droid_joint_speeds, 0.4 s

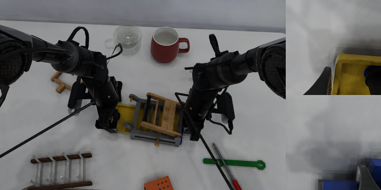R joints 24 141 -76 11 31 108, 338 -124 20, -5 9 -99, -100 3 6, 21. L joints -25 143 -84 -15 31 -104, 365 82 25, 0 -17 -99, 100 -1 0, 91. Camera 8 -16 694, 54 3 -84, 5 -100 0

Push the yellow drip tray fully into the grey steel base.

[-0.03, 0.07, -0.17, -0.01, 0.12, -0.07, 0.80, 0.02, 0.02, -0.06, 0.00, 0.02, -0.07, 0.09]
